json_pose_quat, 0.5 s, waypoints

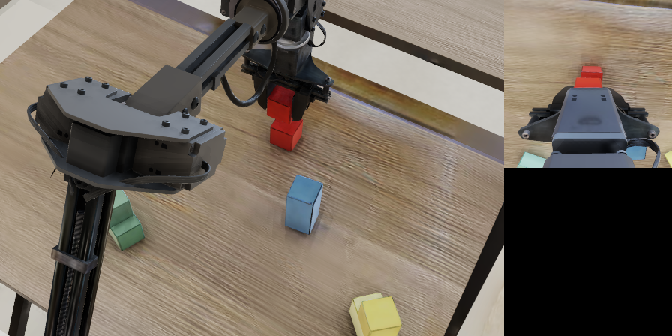R 426 38 69, -1 0 -100, 7 -100 0, 29. Camera 14 -165 585, 50 30 -81, 51 -86 0
{"arm": {"position": [0.426, 0.038, 0.069], "rotation": [0.002, -0.999, -0.033, 0.003], "gripper": 0.029}}

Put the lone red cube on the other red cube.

{"arm": {"position": [0.428, 0.035, 0.055], "rotation": [0.003, -0.999, -0.034, 0.000], "gripper": 0.016}}
